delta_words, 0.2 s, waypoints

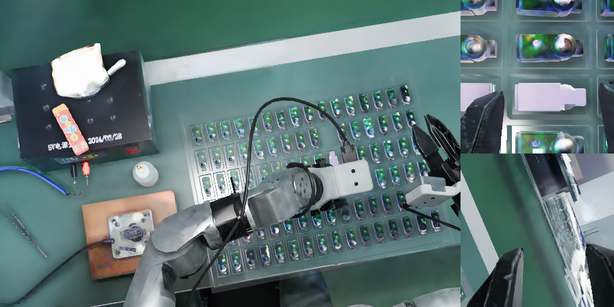R 285 963 189, -50 8 86, 33 -90 27, 28. L 176 1081 111, 55 83 11, 19 0 -98, 40. Camera 1101, 0 99 15, 100 0 0

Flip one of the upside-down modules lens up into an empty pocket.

R right 0 open 1 L down 3 tipaway 0 close 1
